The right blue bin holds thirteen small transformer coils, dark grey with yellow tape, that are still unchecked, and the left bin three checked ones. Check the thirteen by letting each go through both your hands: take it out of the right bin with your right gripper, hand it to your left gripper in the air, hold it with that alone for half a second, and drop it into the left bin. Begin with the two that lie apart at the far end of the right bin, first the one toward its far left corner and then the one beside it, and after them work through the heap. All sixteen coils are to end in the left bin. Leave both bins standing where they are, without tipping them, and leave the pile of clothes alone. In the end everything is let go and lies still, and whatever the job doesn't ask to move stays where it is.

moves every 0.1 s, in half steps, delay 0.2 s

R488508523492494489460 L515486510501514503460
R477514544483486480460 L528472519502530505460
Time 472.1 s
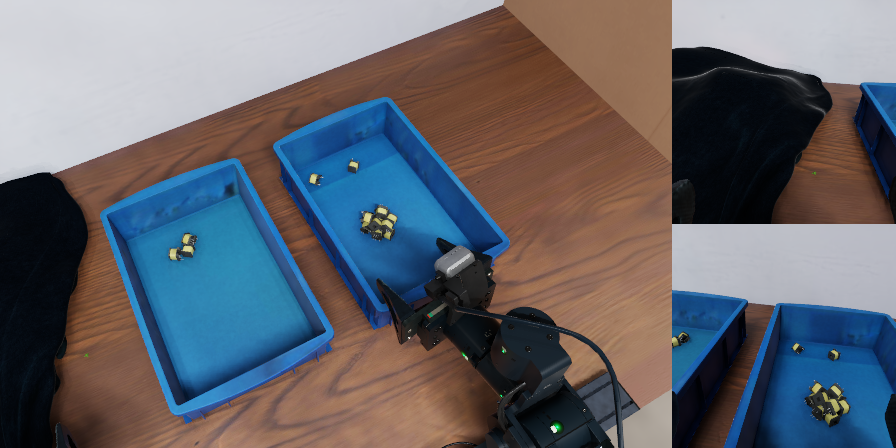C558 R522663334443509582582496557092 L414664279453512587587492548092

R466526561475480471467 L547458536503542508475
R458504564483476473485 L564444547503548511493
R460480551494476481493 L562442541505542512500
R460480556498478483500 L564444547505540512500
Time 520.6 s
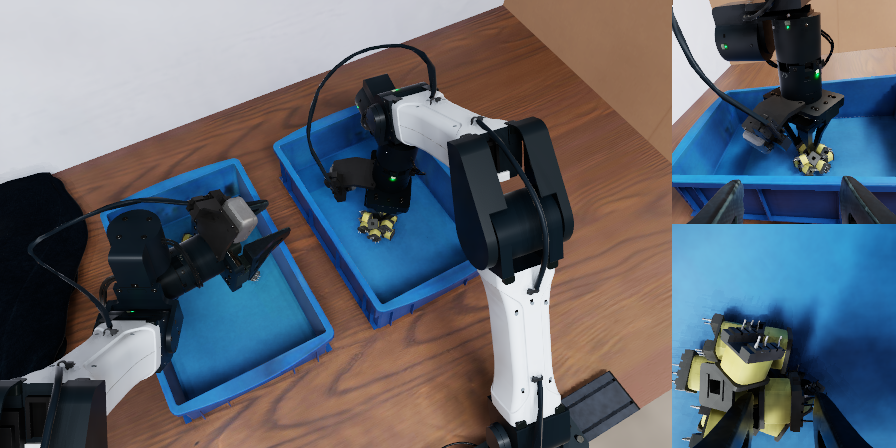C558 R518701379493600502511499599025 L481662351578514561559516421046

hold
R498498499500500500485
R500498500500500500485
R499498502500500500493
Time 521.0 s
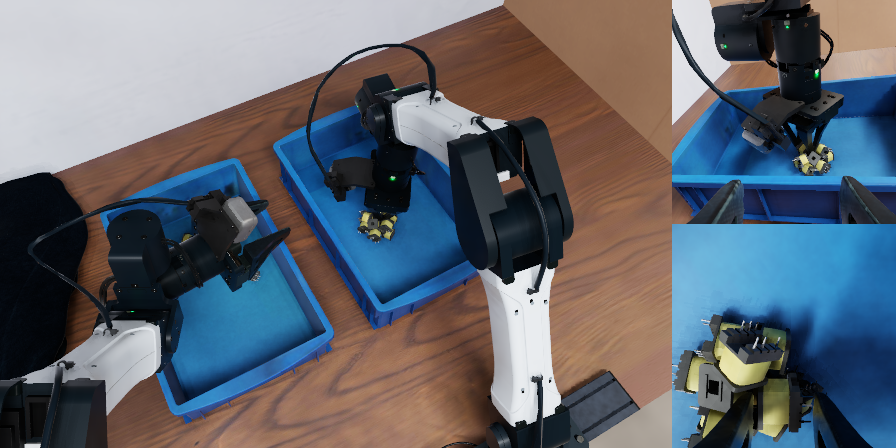C558 R518701379493600502511499599021 L481662351578514561559516421046

R499498502500500500495
R499500502500500500495
R499502497500500500495
R504488497493514505505
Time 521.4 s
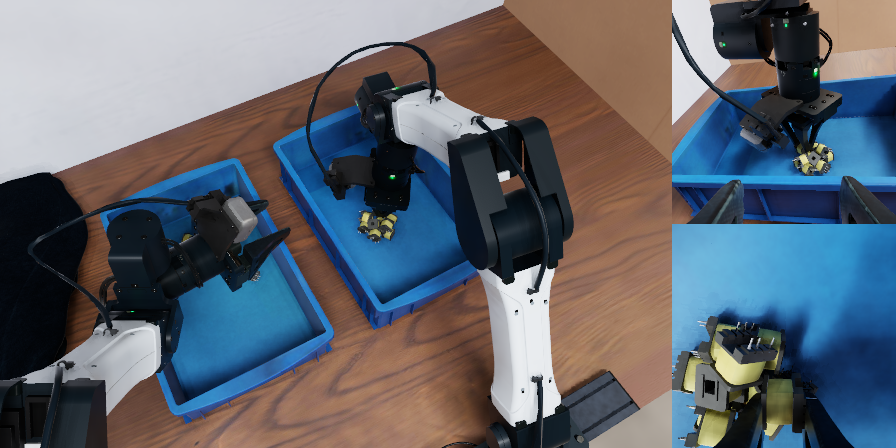C558 R517701379493600503511498599015 L481662351578514561559516421046

R506474497486526511500
R504454502483536516500
R503444506483544520500
R498438504483546520500
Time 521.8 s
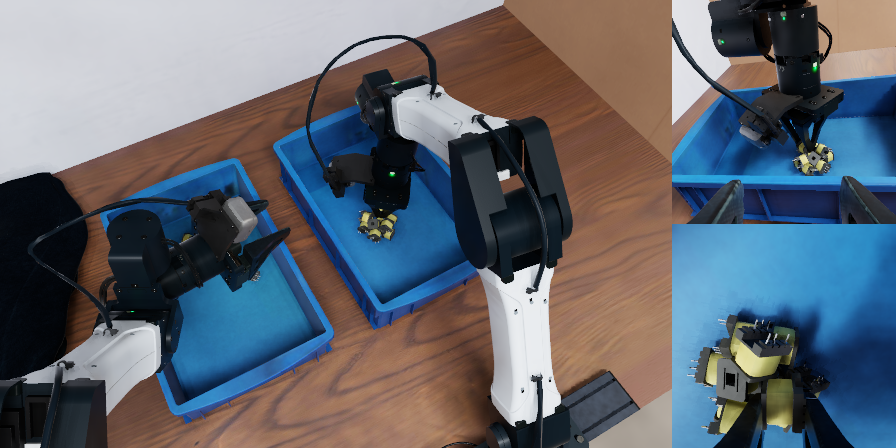C558 R517698378491600498515504599015 L481662351578514561559516421046

R489436499480546521500
R479438493480546521500
R474438493480548521500
R470440489478548520500
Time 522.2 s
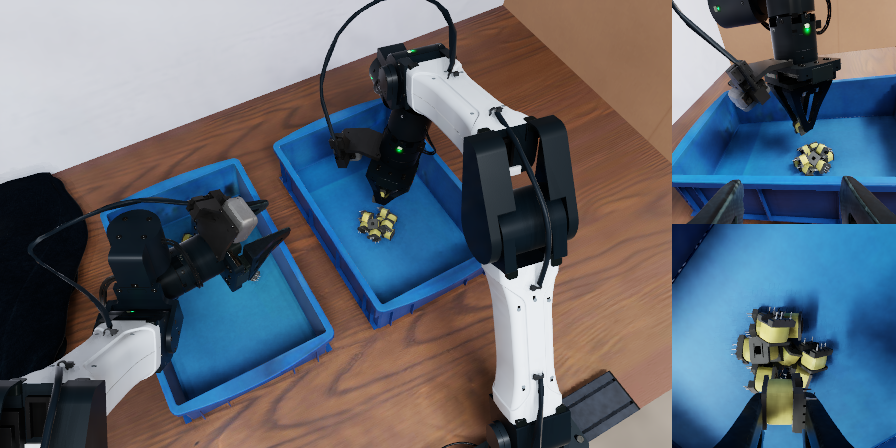C558 R516688377481598490533516593015 L481662351578514561559516421046

R464438488478548520500
R465446489479546518500 L522512518
R468452488479542518500 L545522535
R474458489483536516500 L554528544
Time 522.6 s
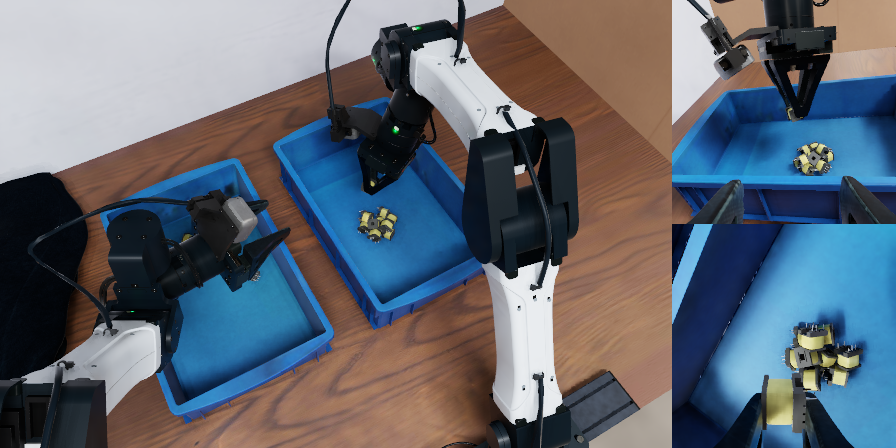C558 R511678375470594485549529582015 L481662351578514561559516421046

R476458490485534515500 L567540553
R476456490485534515500 L569548558
R479452489485534515500 L565544561
R486456493492524511500 L566540559
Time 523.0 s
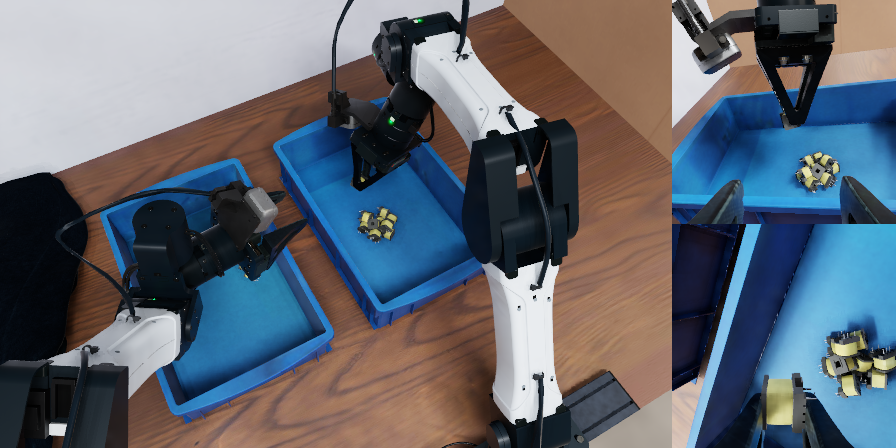C558 R507674374461590481559540570015 L487663356578514561559518421046

R491460495498516508500 L564538556
R496462500502510505500 L560538549
R500464500504508505500 L553538541
R500468500507506504500 L537536528
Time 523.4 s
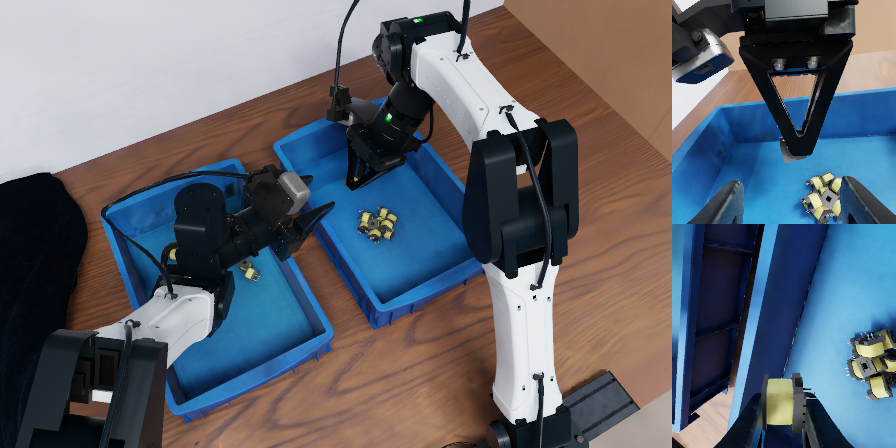C558 R505672373456587479564547561015 L496666365578513561559519421046

R500472500505504503500 L533534524
R502474496504504502500 L533532524
R501484498 L535534523
R502492501 L535534518494504499500
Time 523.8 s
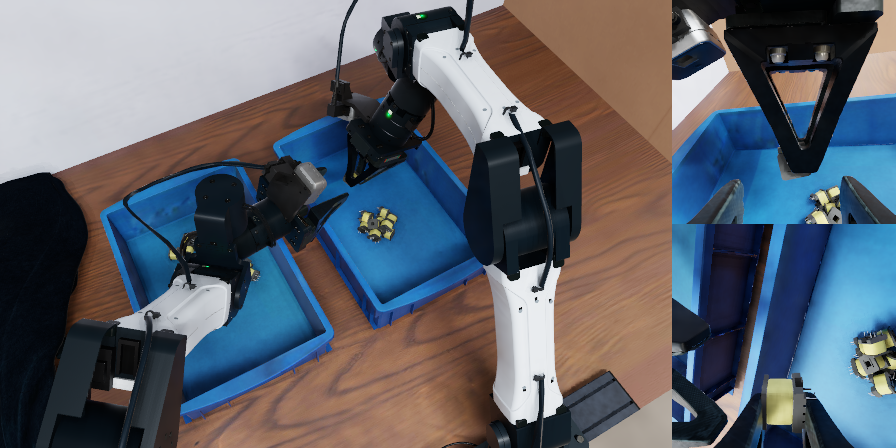C558 R505670373455587481565547560015 L500667369577513562560519422046

L535536516494504499500
L532534517
L533534515
L531536514
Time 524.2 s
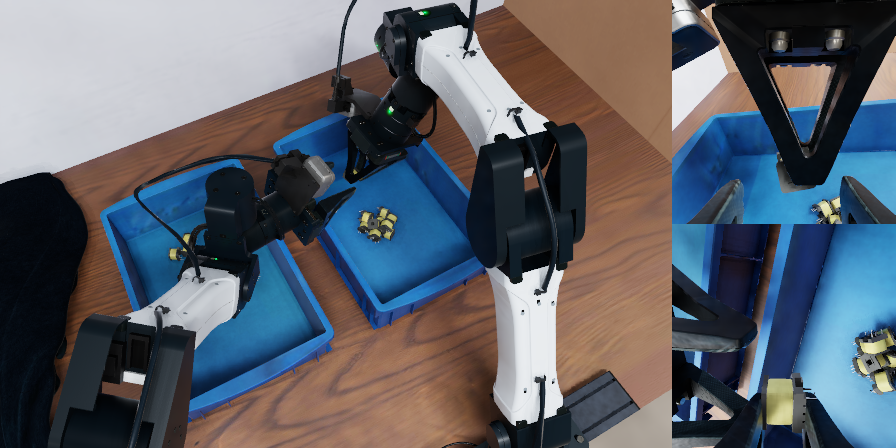C558 R505668372454587482565546560015 L503667371578513562559518422046

L527536509
L523536508
L521534507
L520534506
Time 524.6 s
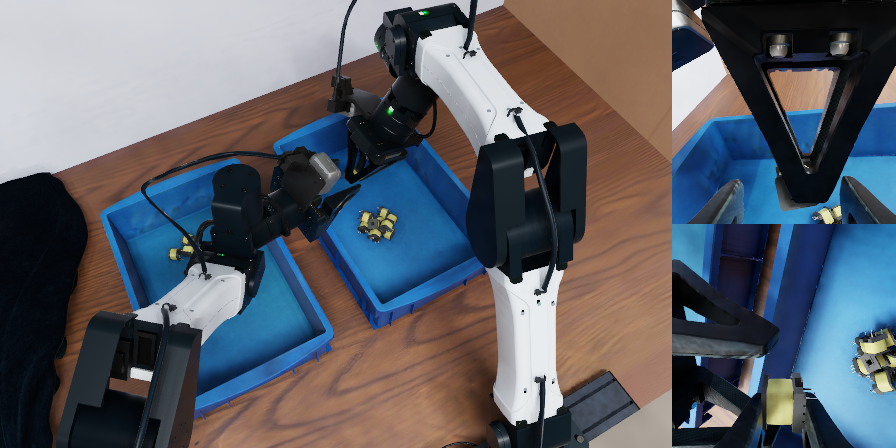C558 R505668372454587482565546560015 L505667373578513562559518422046

L521534504
L521534504
L517530502
L510516503
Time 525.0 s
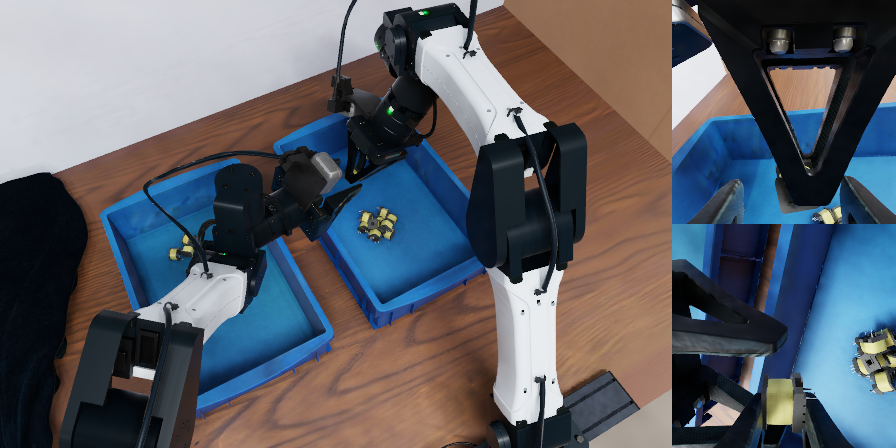C558 R505668372454587482565546560015 L506669373578514561559518421046

L504502502
L499496502
hold
hold
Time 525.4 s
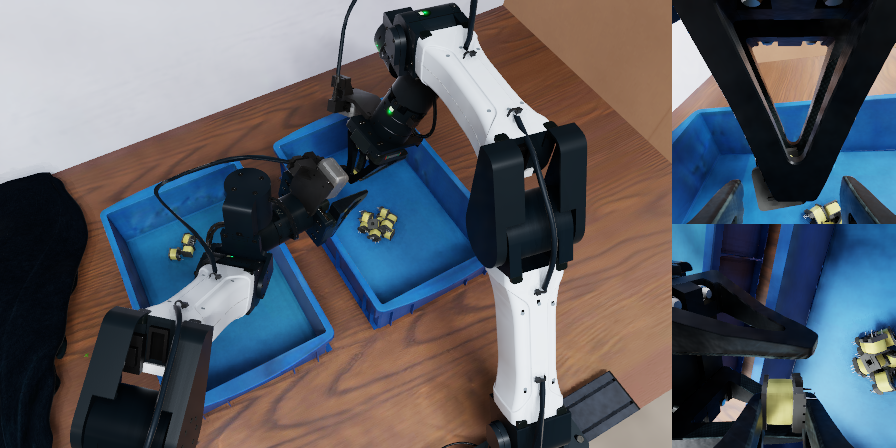C558 R505668372454587482565546560015 L507672373578515560558516420046

R503508506507488495500 L474494484
R508516515512478490500 L450490467502498501500
R510516516513478489500 L453490464
R512530520514474487500 L438462459
R515546519511472483500 L434432450510502498500
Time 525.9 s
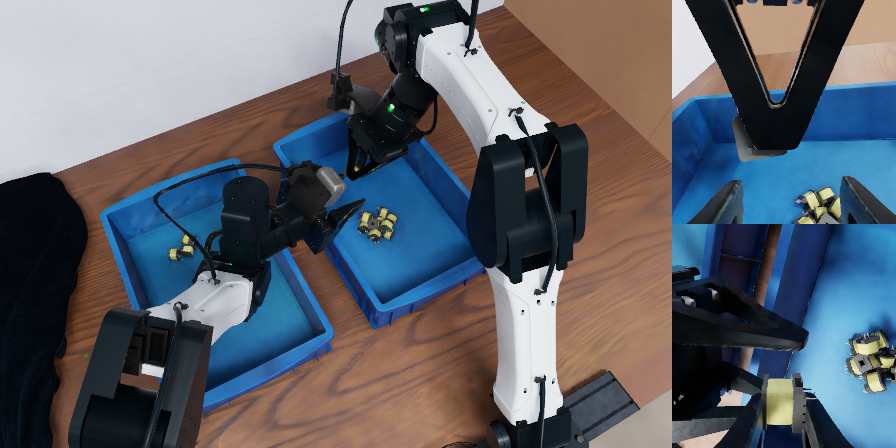C558 R505666374456588485563543564015 L505676371578517561559514420046

R514552521509470482500 L436426442513504498500
R515552523510468480500 L435428439513506498500
R515552523512466481500 L436440433509506500500
R514550521511468483500 L441448436506506501500
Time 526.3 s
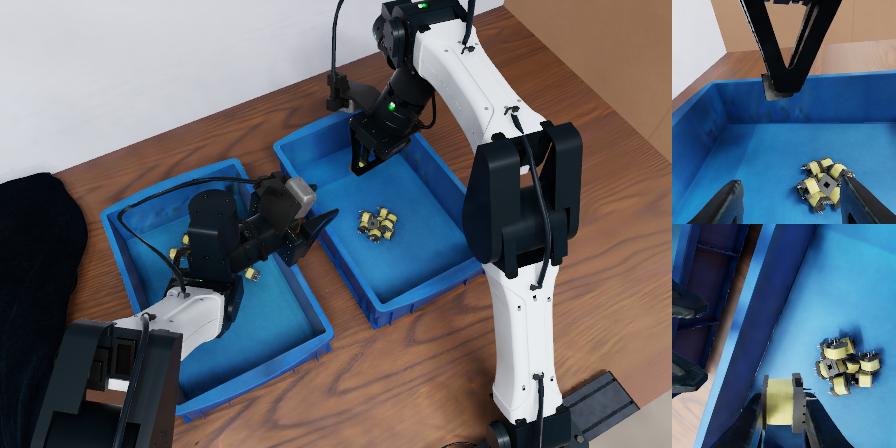C558 R507669377462592487558535574015 L495672365576517563561513422046

R515552523512466481500 L441442436509508500500
R516554526515462481500 L441442431511508501500
R512550524512468481500 L451450438509508500500
R514554525515464481500 L471460456508508502500
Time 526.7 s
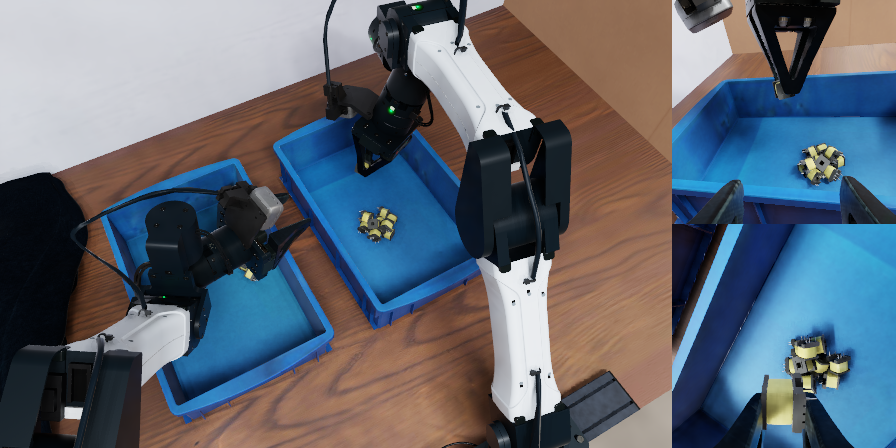C558 R510673380470595488549526583015 L486667357576516563562513422046

R516558531516462479500 L491470470508508502500
R518564530517458475500 L498480474506506501500
R520572526517456473500 L497482476506506501500
R520576517515454472500 L496480478506506501500
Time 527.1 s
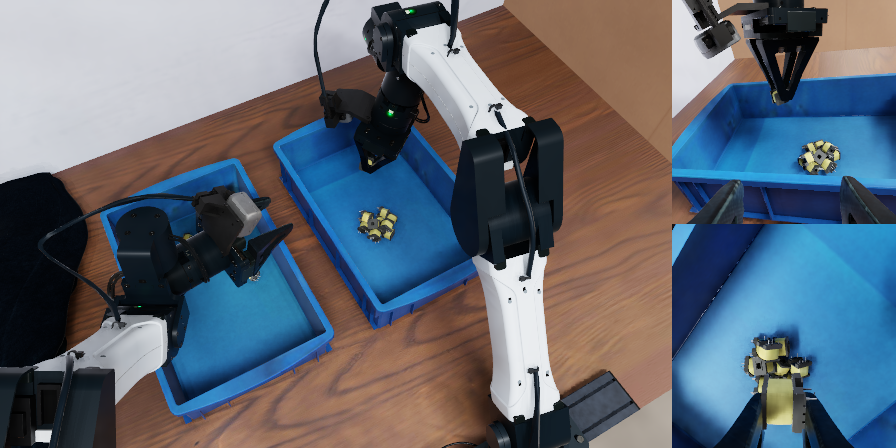C558 R512677384477597495537513592015 L481664354577515563561514422046

R521582507511454470500 L495476479508504502500
R518592496504466475500 L495478484508504502500
R514592489499478481500 L496486491
R512574486496488487500 L497496496
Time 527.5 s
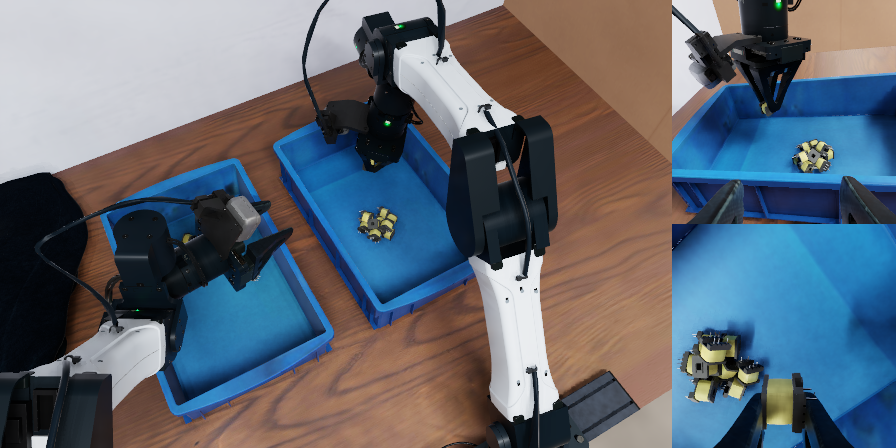C558 R513683389486599503521500598015 L481664352577515561560514421046

R510566485494492490500
R507564486493494492500
R507564486493494492500
R506564485491496491500
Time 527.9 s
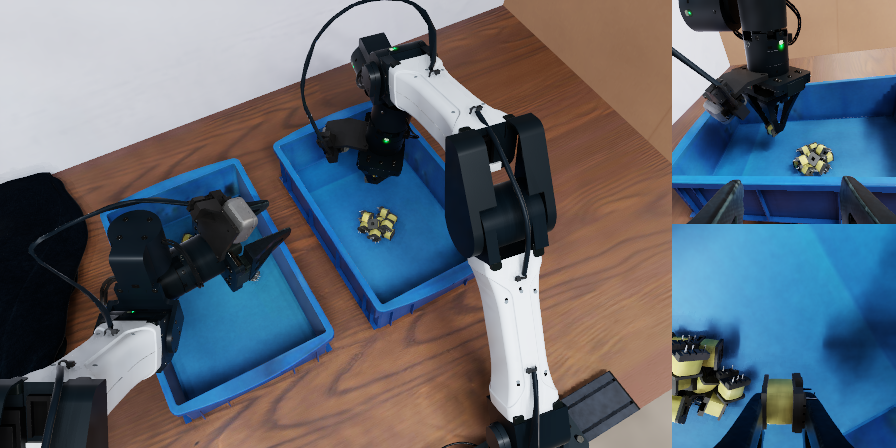C558 R514692389490599505513496599015 L481662351578514561559516421046

R507558483491496491500
R507558483491496491500
R507562481491496491500
R507562481491496491500
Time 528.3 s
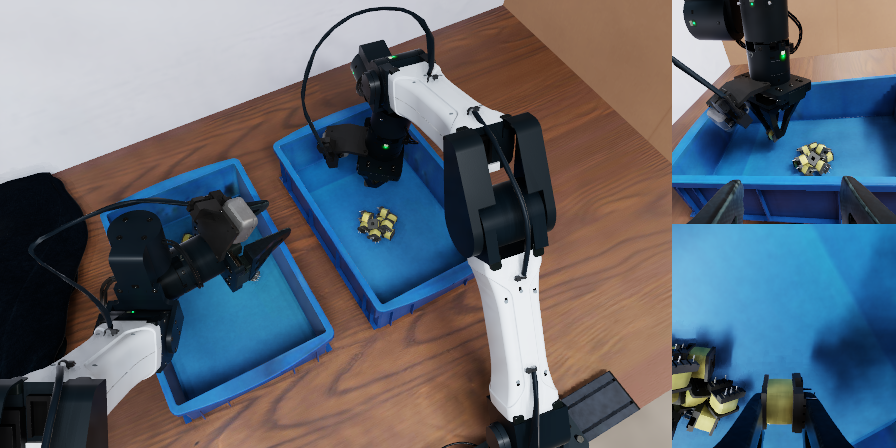C558 R514695390489599506513495599015 L481662351578514561559516421046

R507562481489496492500
R507562481489496492500
R507558483489496492500
R507550481490496493500
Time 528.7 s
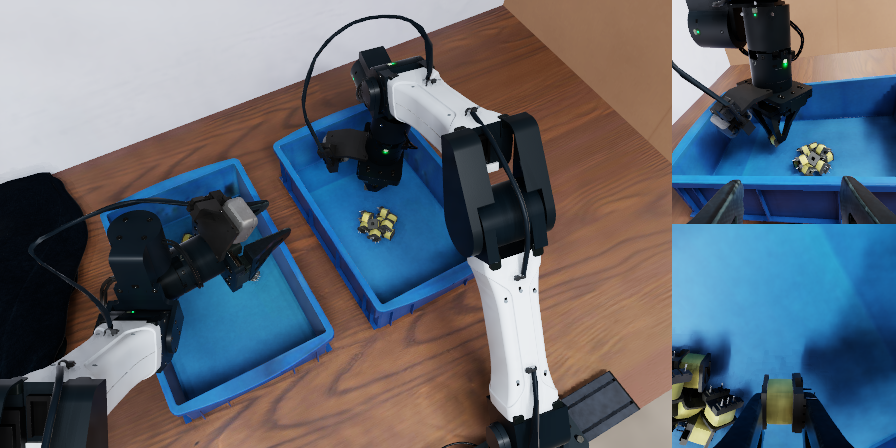C558 R514698390490599507513495599015 L481662351578514561559516421046

R507546481490496493500
R507544481490496493500
R507542483490496493500
R507542483490496493500
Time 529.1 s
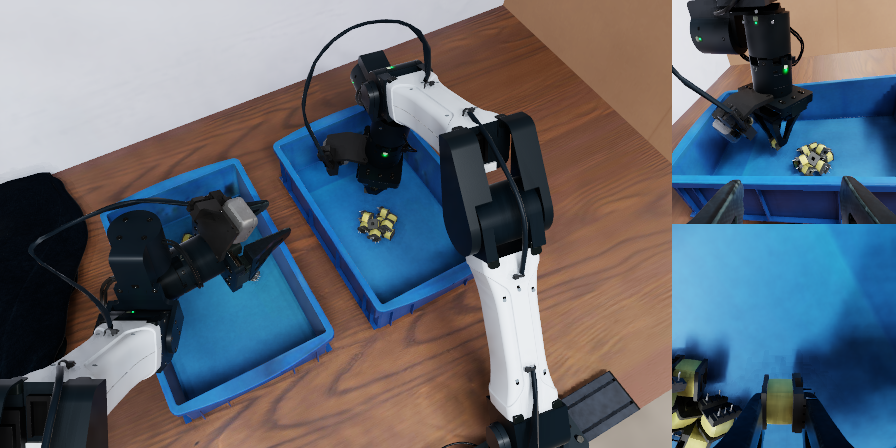C558 R514700390490599506513495599015 L481662351578514561559516421046

R506536485493496492500
R504524488497498494500
R500508496
hold
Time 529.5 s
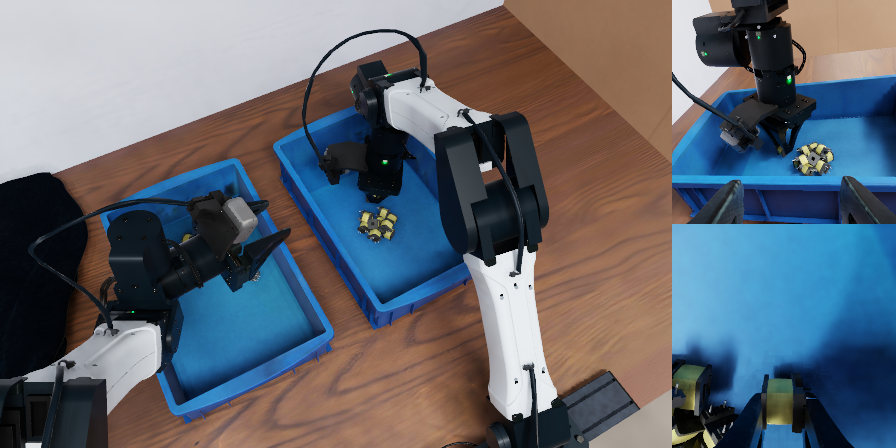C558 R515704388492600502511499599015 L481662351578514561559516421046

hold
hold
R499498502500500500516
R499498502499500502516
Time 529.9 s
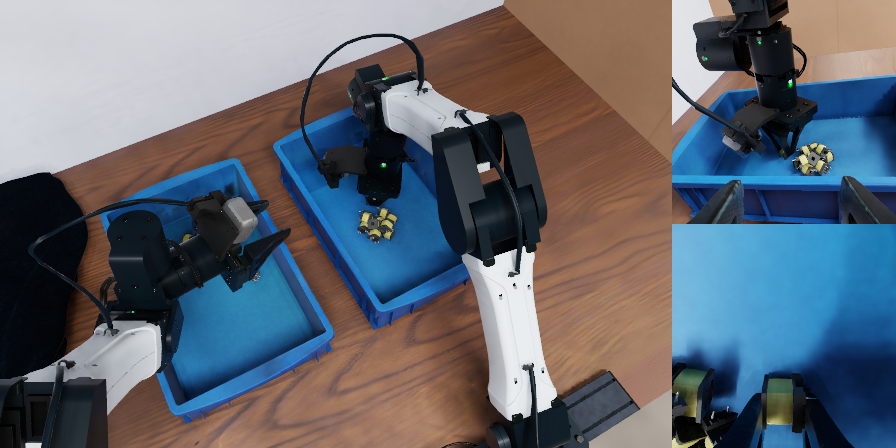C558 R515705387494600502511499599015 L481662351578514561559516421046

R499498502499500502510
hold
hold
hold
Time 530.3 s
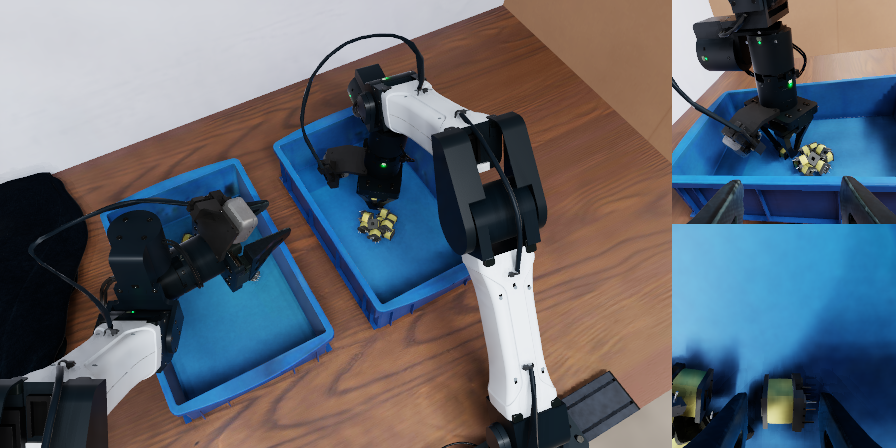C558 R515705387494600502511499599030 L481662351578514561559516421046

R498476504
R498454504
R492430507
R484412514507500504500
R483430516509500505500
R484452514509500505500
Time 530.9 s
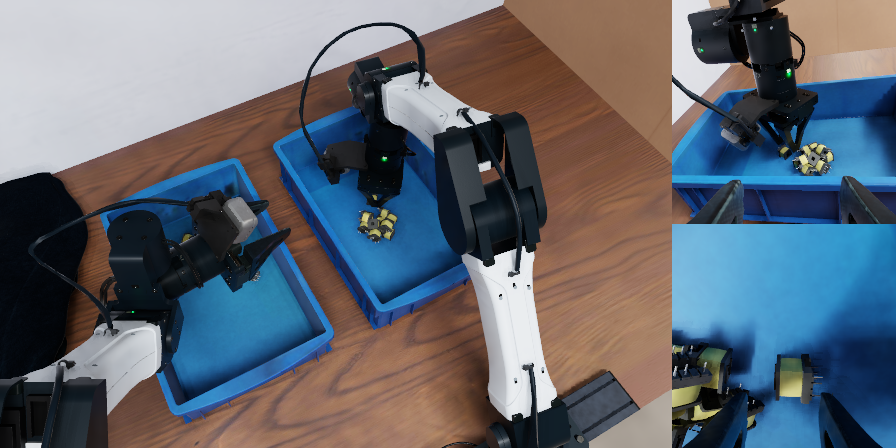C558 R515700386495600499511502599030 L481662351578514561559516421046

R491470504505502503500
R493474505505502503500
R493474505505502503500
R493474505505502503500
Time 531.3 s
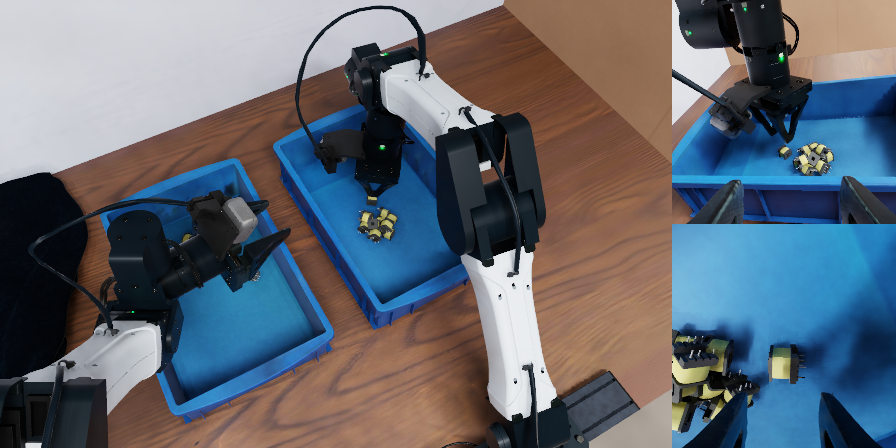C558 R514696387494600500510501599030 L481662351578514561559516421046

R495478506505502503500
R496480503
R498482504
R499484502
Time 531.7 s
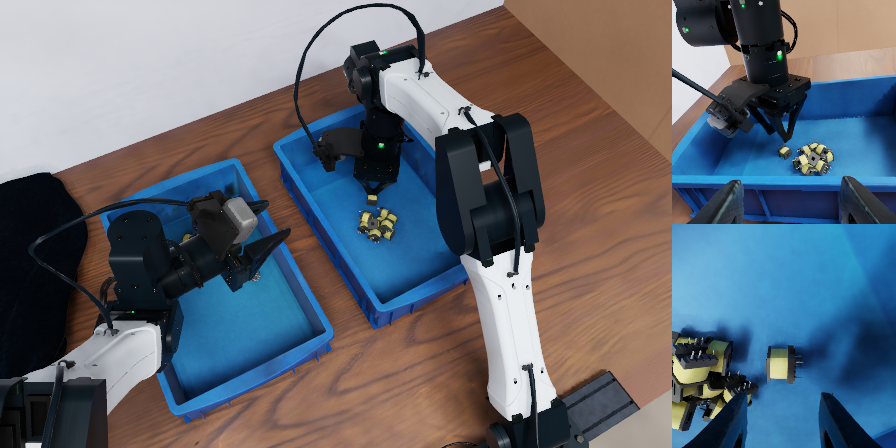C558 R514695388494600500510500599030 L481662351578514561559516421046

R498484504
R499488502
R498496499
hold
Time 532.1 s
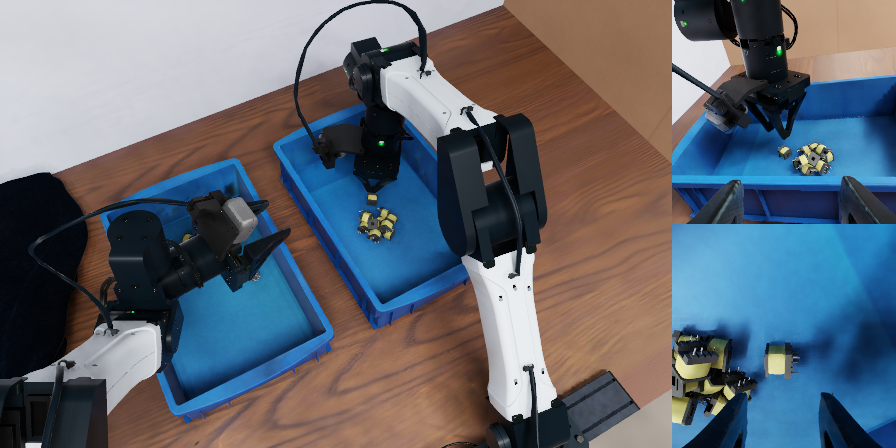C558 R514693388494600502511499599030 L481662351578514561559516421046

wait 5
R501502498
R501504498
R501502498
hold
hold
hold
R507506470495508502500
R511508440488518505500
R525504430488528505500
